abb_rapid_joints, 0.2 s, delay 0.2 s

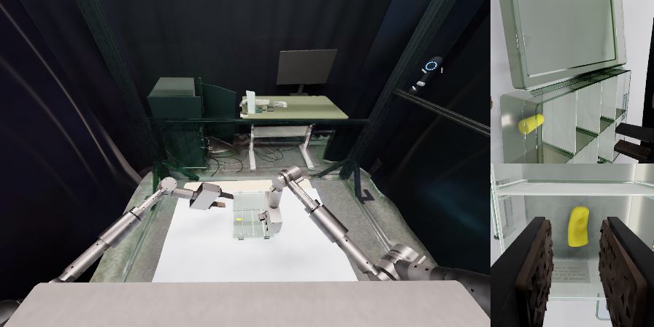R joints 129 -109 -99 -72 13 101 -58, 465 -106 52, -1 2 -100, 100 4 0, 19. L joints 63 107 -83 -72 -57 57 -21, 578 93 88, 22 -80 -56, 4 -56 82, 69. Torso joints 170. Base. Camera 79 2 773, 75 0 -66, 0 -100 0
T_ROB_R: MoveAbsJ [129.4,-109.3,-98.5,-72.1,13.1,101.2,-58.1], vmax, fine, tool0;
T_ROB_R: g_MoveTo 19.3;
T_ROB_L: MoveAbsJ [63.5,107.2,-83.3,-72.3,-57.5,57.0,-20.9], vmax, fine, tool0;
T_ROB_L: g_MoveTo 69.4;
Set_torso [170.0];
Set_base [0.0,0.0,0.0];

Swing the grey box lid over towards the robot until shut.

T_ROB_R: MoveAbsJ [120.3,-104.4,-88.1,-79.3,28.3,96.7,-69.7], vmax, fine, tool0;
T_ROB_R: g_MoveTo 46.7;
T_ROB_L: MoveAbsJ [66.2,111.3,-87.4,-71.1,-57.0,52.4,-22.4], vmax, fine, tool0;
T_ROB_L: g_MoveTo 70.7;
Set_base [0.0,0.0,0.2];
